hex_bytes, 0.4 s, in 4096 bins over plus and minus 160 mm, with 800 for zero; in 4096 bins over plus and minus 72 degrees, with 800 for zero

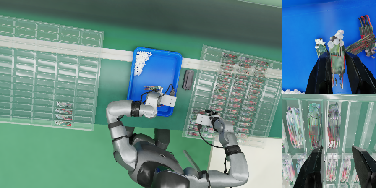R 443 934 -278, -6 100 7, 14 -6 99, 38. L 188 924 -167, 31 95 -7, -25 1 -97, 19. Camera 991, 11 98 -17, 99 -11 0

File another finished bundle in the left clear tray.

80080080080080080085448A6CB630A2491B5A9FFF
